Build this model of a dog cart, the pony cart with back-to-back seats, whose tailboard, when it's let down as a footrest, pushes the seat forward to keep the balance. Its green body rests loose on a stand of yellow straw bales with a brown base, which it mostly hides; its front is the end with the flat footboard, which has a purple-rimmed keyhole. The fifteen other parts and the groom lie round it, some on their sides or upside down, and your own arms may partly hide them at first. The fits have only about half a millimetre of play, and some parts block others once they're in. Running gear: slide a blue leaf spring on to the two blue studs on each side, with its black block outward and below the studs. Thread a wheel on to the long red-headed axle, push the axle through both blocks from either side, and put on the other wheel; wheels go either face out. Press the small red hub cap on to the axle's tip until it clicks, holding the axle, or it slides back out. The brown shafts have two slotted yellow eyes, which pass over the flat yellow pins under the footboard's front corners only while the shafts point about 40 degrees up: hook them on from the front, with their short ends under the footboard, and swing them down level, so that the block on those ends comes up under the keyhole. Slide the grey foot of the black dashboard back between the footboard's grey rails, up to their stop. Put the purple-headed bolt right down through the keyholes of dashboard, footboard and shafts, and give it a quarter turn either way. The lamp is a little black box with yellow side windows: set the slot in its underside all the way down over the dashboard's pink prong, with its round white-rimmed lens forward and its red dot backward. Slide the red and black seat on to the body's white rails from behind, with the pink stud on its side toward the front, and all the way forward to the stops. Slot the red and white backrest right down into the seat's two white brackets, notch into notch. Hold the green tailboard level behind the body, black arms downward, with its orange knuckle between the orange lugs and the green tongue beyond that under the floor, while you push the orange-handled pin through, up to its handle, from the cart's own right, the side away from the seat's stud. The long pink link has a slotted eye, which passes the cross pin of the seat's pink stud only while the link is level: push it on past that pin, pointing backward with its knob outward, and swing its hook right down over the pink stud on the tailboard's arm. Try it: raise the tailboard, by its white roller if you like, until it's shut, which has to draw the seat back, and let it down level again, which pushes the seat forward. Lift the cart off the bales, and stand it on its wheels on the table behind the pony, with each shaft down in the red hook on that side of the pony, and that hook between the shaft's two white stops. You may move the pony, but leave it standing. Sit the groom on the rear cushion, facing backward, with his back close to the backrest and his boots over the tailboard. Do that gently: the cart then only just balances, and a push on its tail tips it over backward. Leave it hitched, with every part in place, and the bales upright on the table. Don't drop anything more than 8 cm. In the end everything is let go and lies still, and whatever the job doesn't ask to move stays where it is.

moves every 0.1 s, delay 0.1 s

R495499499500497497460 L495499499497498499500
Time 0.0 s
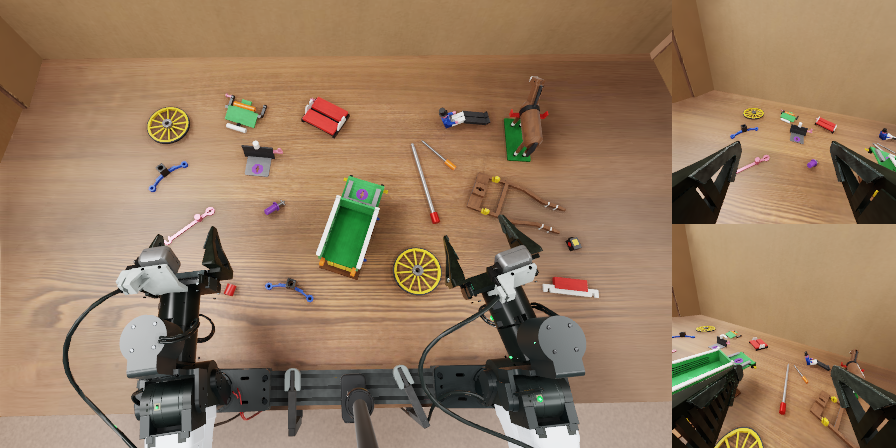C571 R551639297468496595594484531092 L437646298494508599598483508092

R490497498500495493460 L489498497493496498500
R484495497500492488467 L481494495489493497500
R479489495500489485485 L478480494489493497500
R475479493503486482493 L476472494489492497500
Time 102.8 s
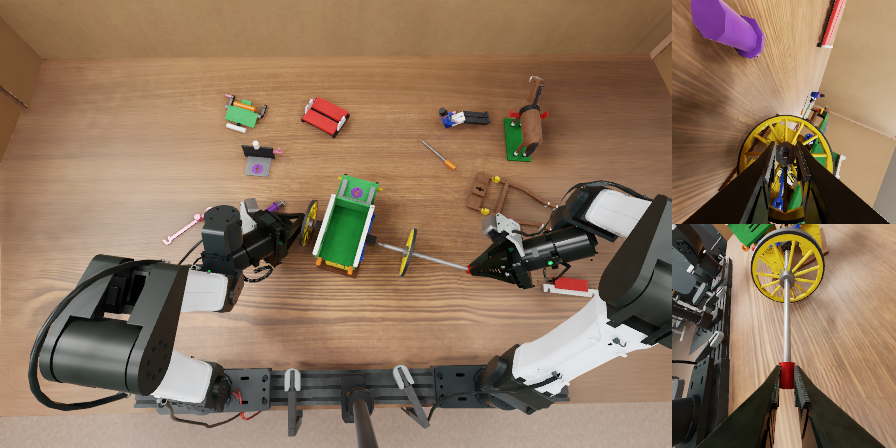C571 R563680289421560487524550583016 L482683315569544557515414548023

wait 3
R500500501
R498500501
R497500502
R497500502
R497500502
R497500502
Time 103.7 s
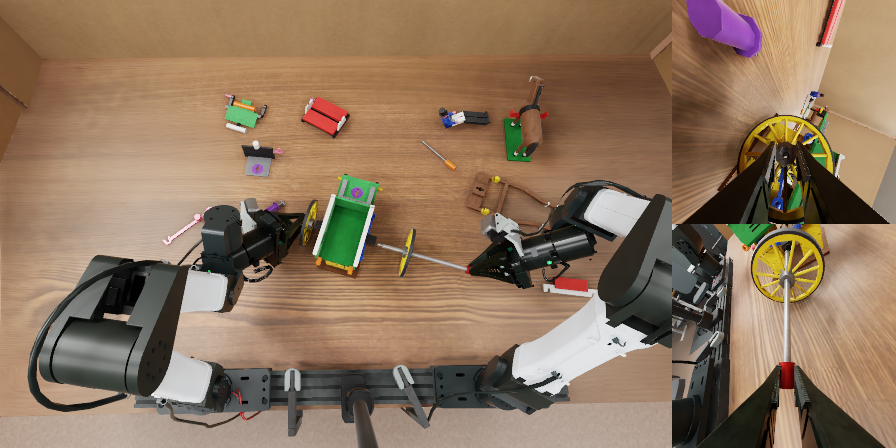C571 R563680289421560487524550583016 L482683315570543557515414548023

R498500502
R498500502
R498500502
R498500502
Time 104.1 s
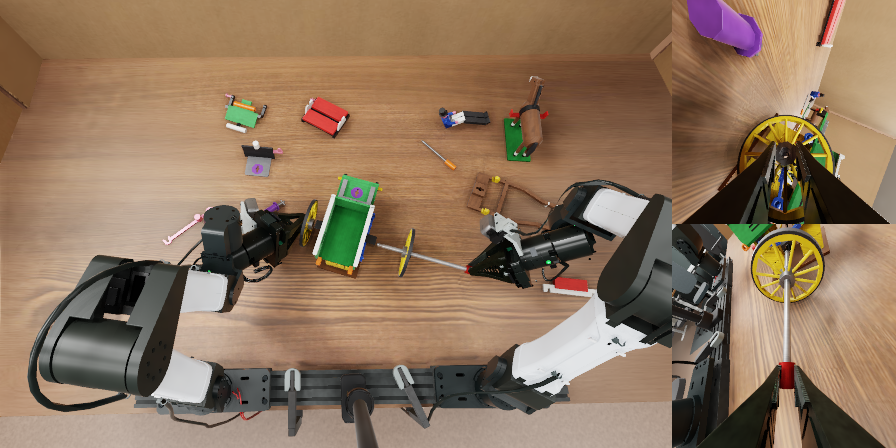C571 R563680289421560487524550583016 L482683315570544557515414548023

R498499501
hold
hold
hold
hold
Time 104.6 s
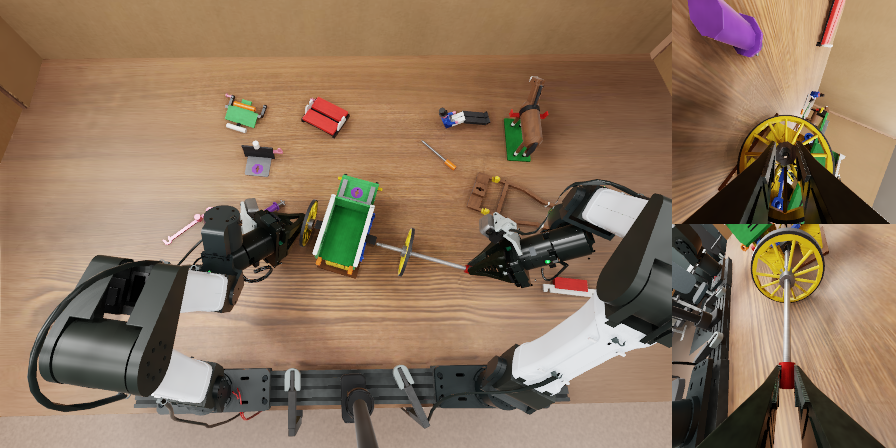C571 R562680289421560487524550583016 L482683315570544557515414548023

hold
hold
hold
hold
R503500499
R505500498501501500490
R503500499
R500500499501499500490
R499500499
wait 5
R499499500
R498499500
R497499500
R497499500
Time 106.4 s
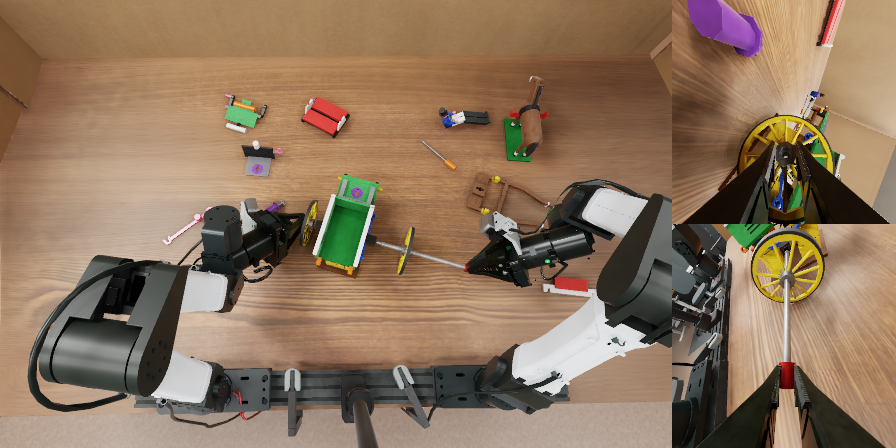C571 R562680290421560488524550583016 L482683315570544557515414548023

R496498500
R496498500
R495498500
R495498501
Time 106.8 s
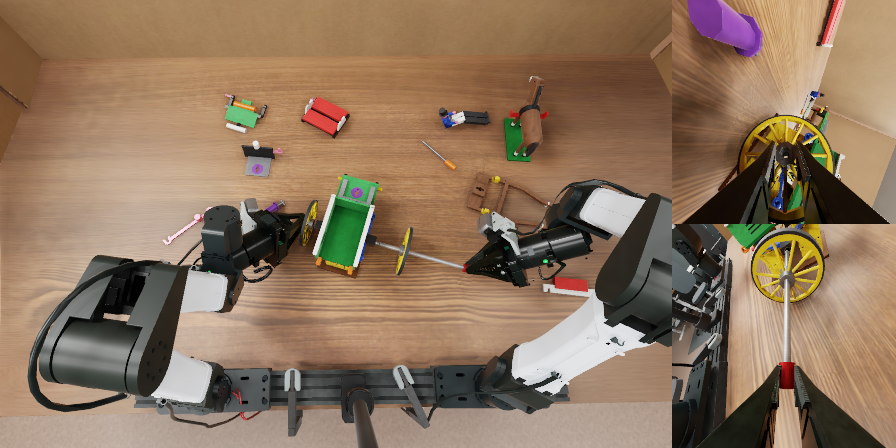C571 R561680290421560487524549584016 L482683315570544557515414548023

R495497501
R495496501
R496496500
R497497499
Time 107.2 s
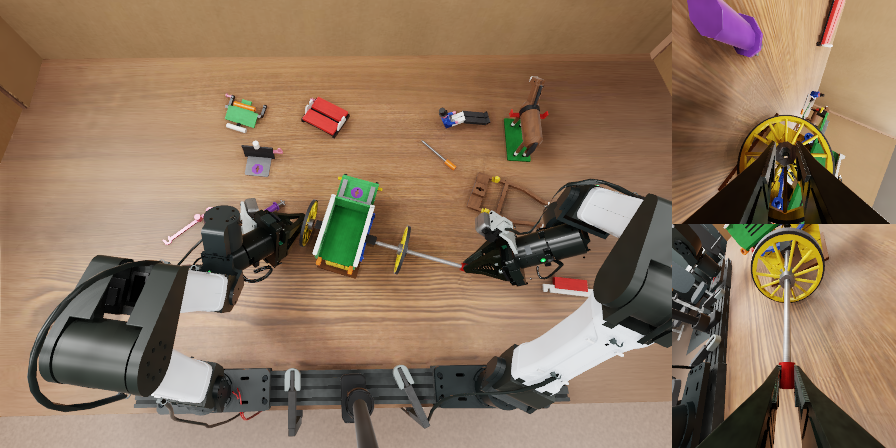C571 R560680290421560488524549584016 L482683315570544557515414548023

R498497499
R498498499
R499498499
R499498499
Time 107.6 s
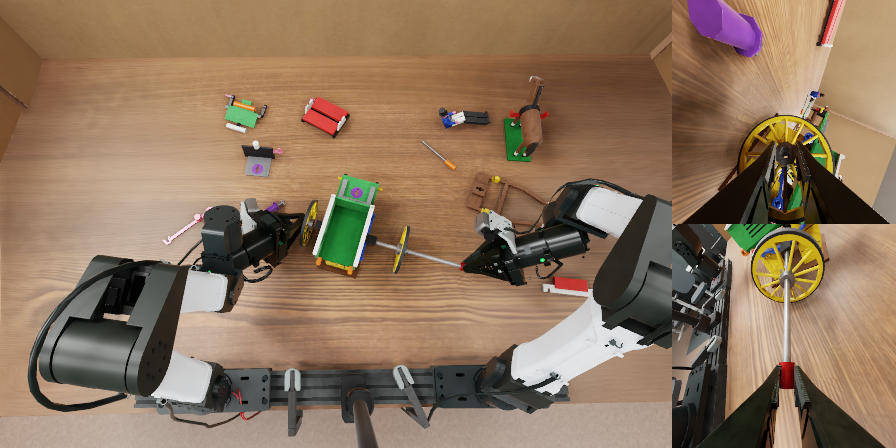C571 R560680290421560488524549584016 L482683315570544557515414548023

hold
hold
hold
hold
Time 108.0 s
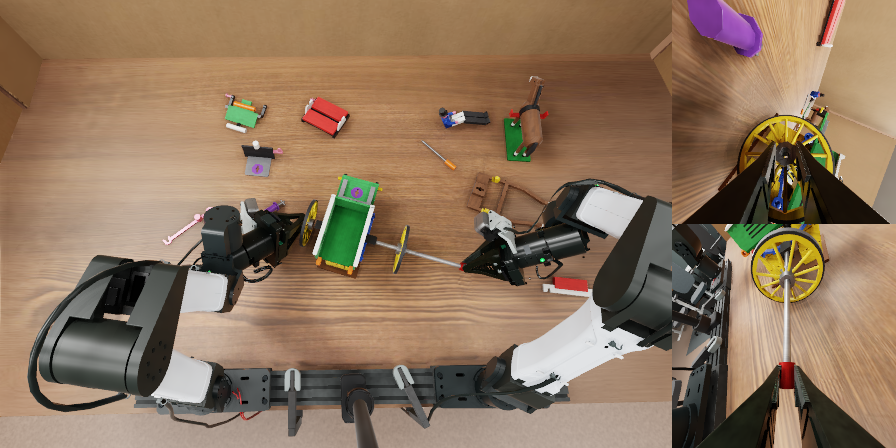C571 R560679290421560488524549584016 L482683315570544557515414548023

R499498499
R498497499499500499490
R497496499499501498490
R496495499
R496497500
R495499501
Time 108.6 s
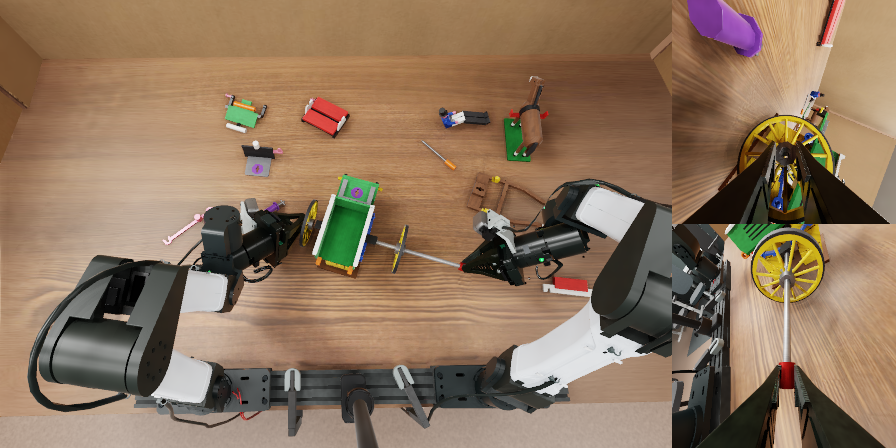C571 R559678290422561488526549583016 L482683315570544557515414548023

R494500502
R493500502
R493500502
R493500502
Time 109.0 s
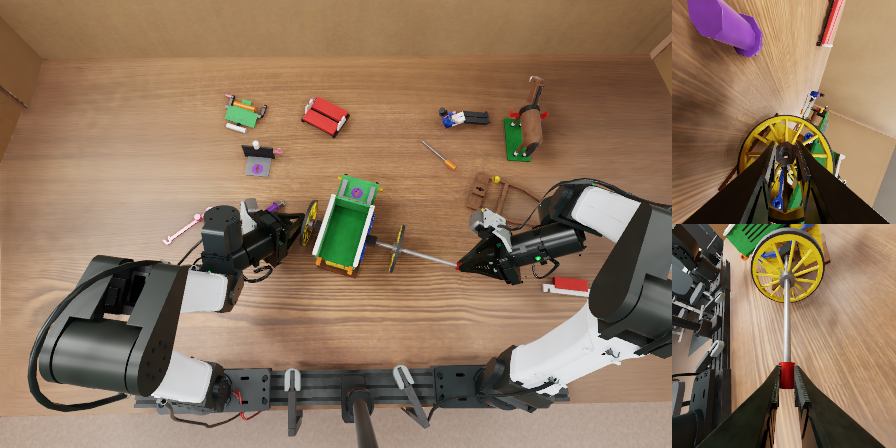C571 R557678290422562488526550583016 L482683315570544557515414548023

R495500502
R497500501
hold
hold
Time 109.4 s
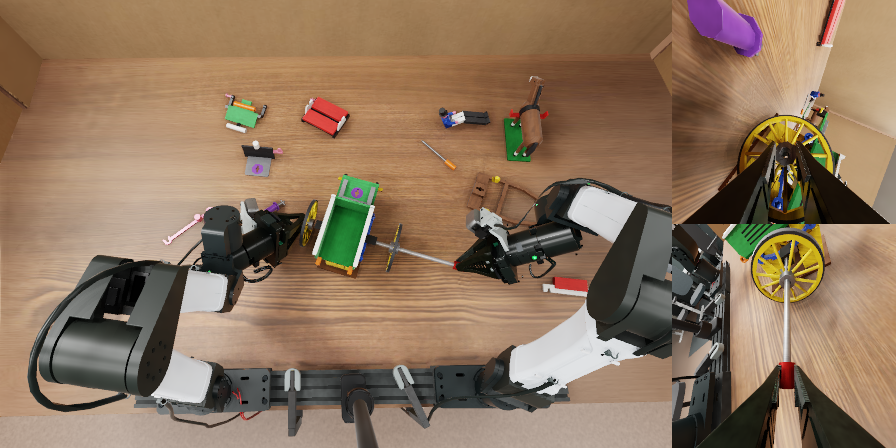C571 R556678291422562488527550582016 L482683315570544557515414548023

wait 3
R499501501
R498501500
R496501501
R494501502
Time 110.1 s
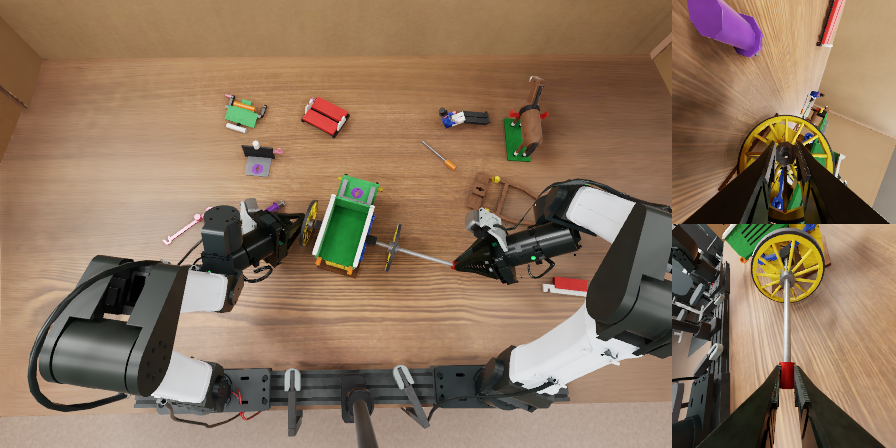C571 R556678291422561488526549583016 L482683315570544557515414548023

R493500502
R492500501
R492500501
R493500501
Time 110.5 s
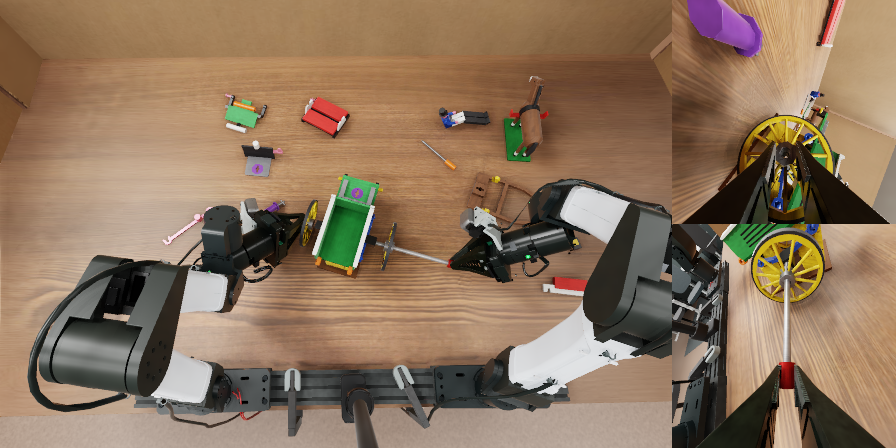C571 R553679292422562488525548584016 L482683315570544557515414548023

R492499501
R492499501
R492499501499501501490
R492500502
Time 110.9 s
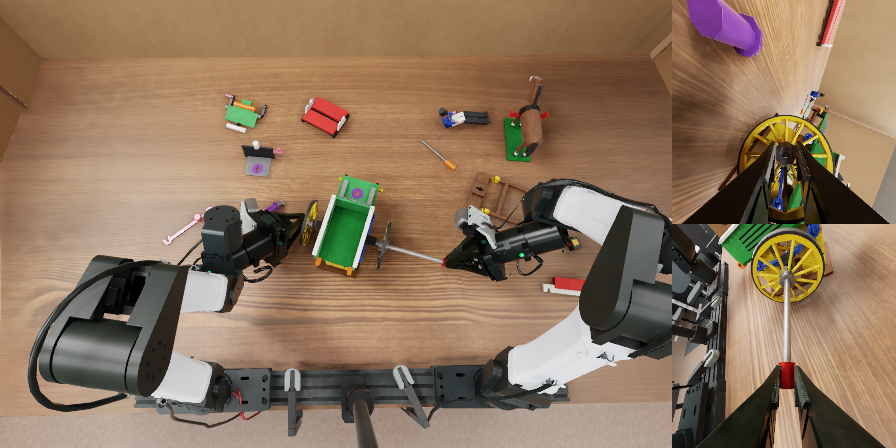C571 R551679292422562488525548584016 L482683315570544557515414548023

R492500502
R492499502
R492499502
R491499502
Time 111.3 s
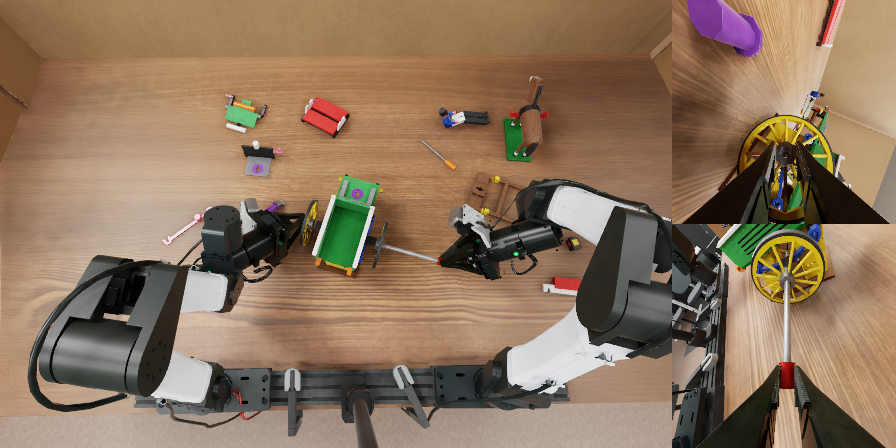C571 R549679293422562488525548584016 L482683315570544557515414548023

R492499502
R492499502
R492499502
R492499502
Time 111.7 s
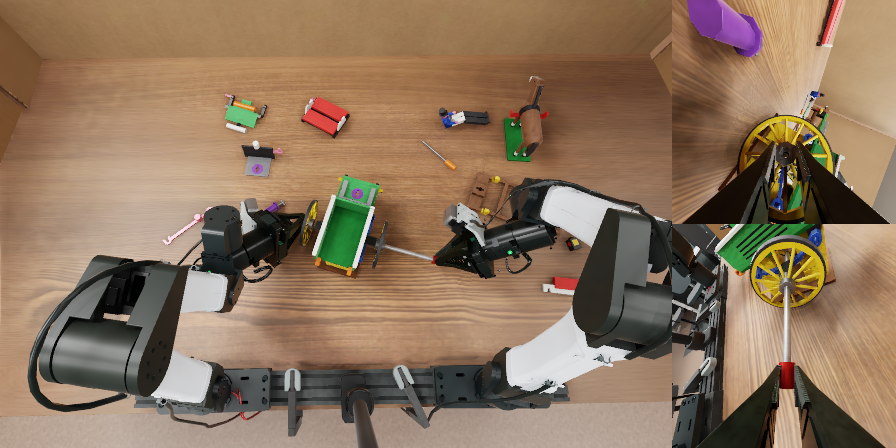C571 R546679294422562488525548584016 L482683315570544557515414548023

R492499502
R491499503
R492499503
R492498502
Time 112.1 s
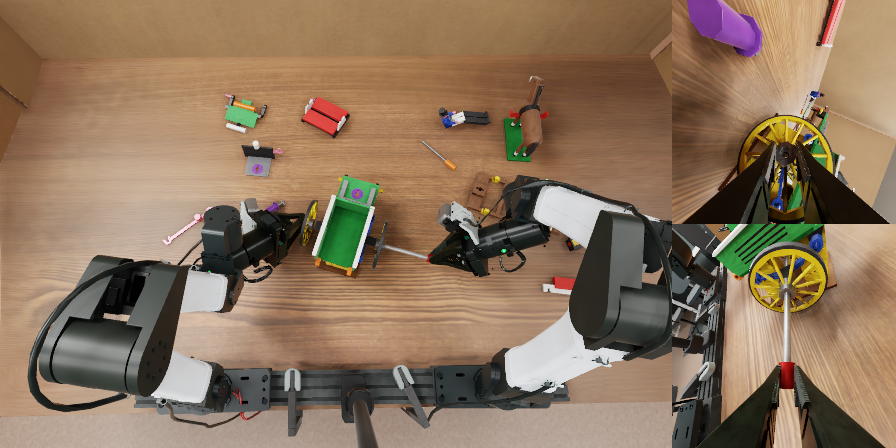C571 R544679294422562488525548584016 L482683315570544557515414548023

R492499502
R492499503
R492499503
R491499503
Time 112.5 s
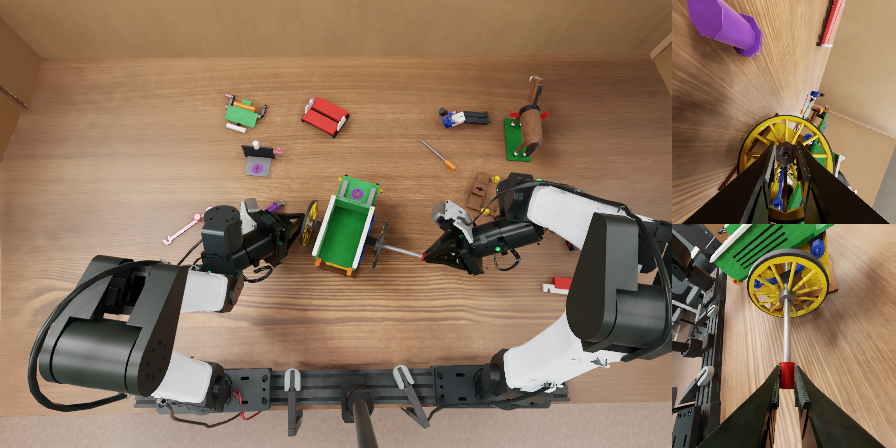C571 R541679295422562488525548584016 L482683315570544557515414548023

R492499503
R492498502498502501490
R492499503498502501490
R492499503
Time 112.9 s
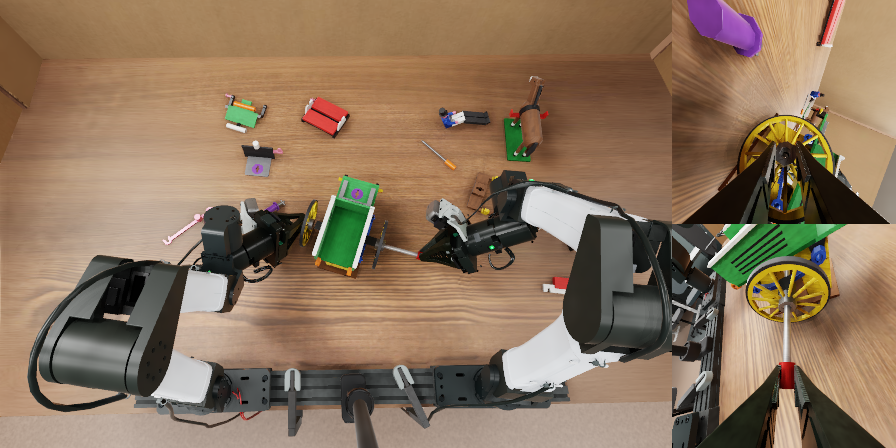C571 R539679296422562488525548584016 L482683315570544557515414548023

R492498503
R492498503498502501490
R492498503
R492498503
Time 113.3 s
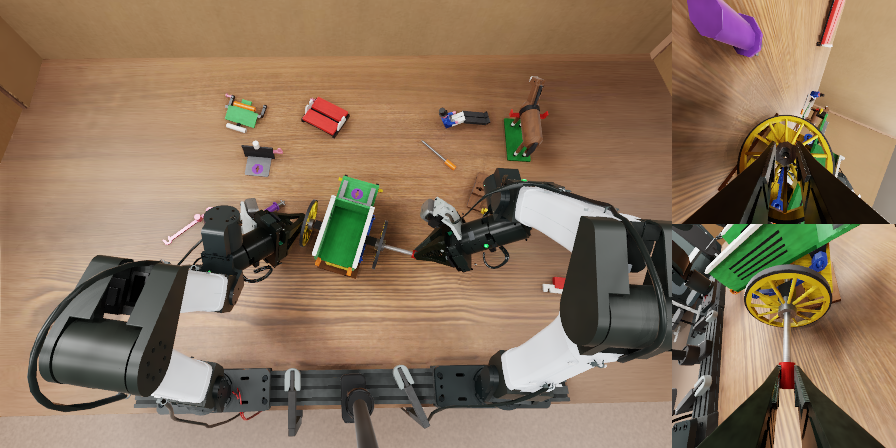C571 R536679297422562488525548584016 L482683315570544557515414548023

R491498503
R491499503
R493499501
R497499501
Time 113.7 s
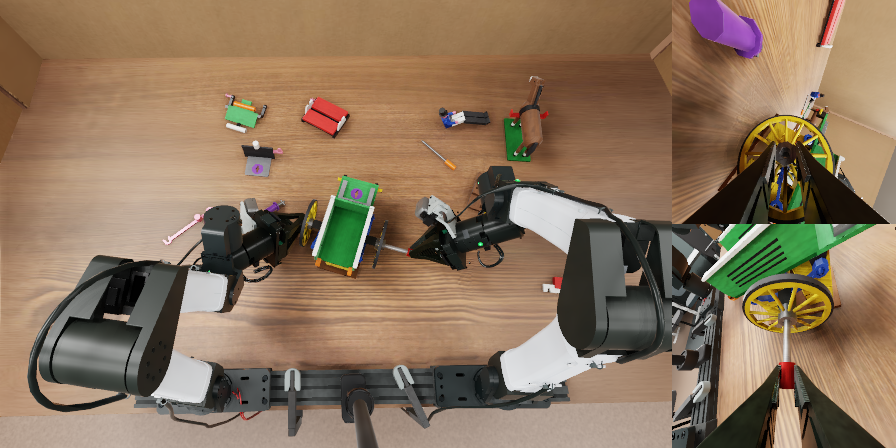C571 R534679297422561488525548584016 L482683315569544557515414548023

hold
hold
R499499501
hold
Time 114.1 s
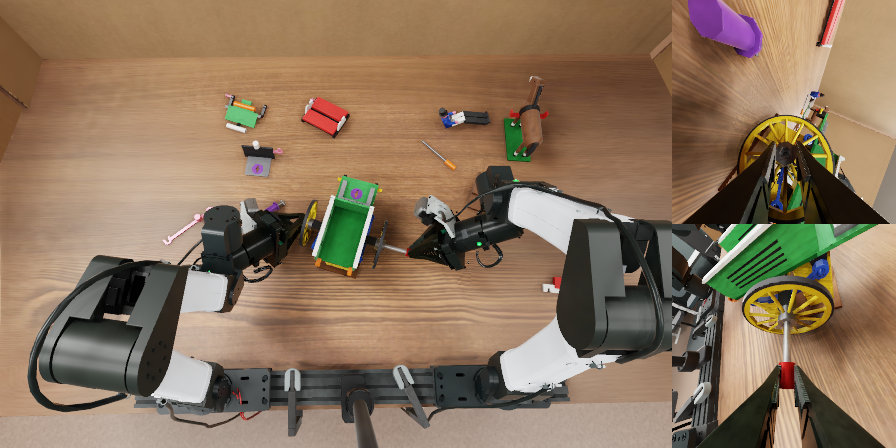C571 R534679297422561488526548584016 L482683315570544557515414548023

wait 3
R499500501
R499501501500500502490
R498502501
R496502501
R495502501
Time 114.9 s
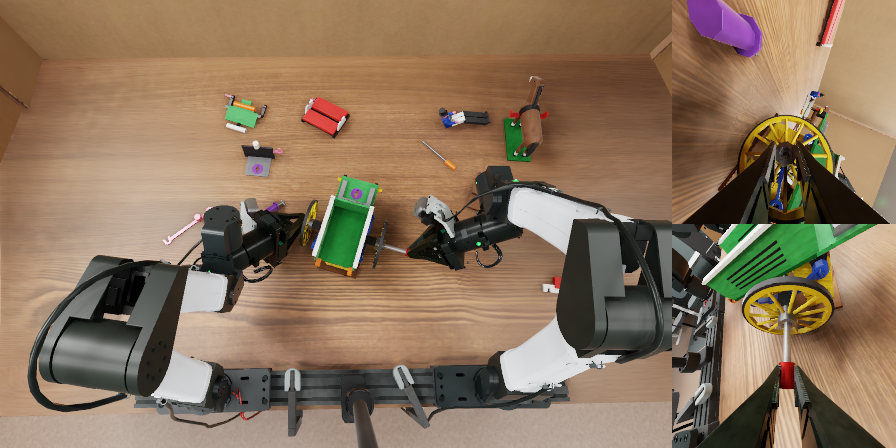C571 R533679297422561488526549583016 L482683315570543557515414548023

R494501501
R494501501
R494501501
R494501501
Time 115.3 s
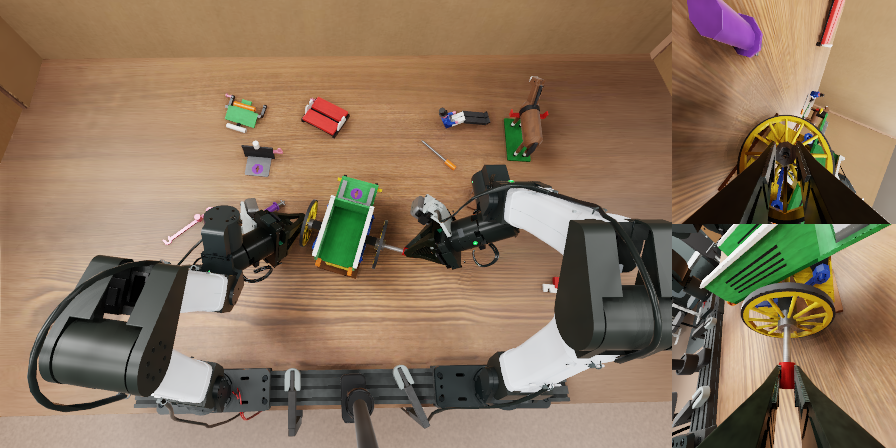C571 R532679298422561488525548584016 L482683315570543557515414548023

R494501501
R494501501
R494501501
R496501501
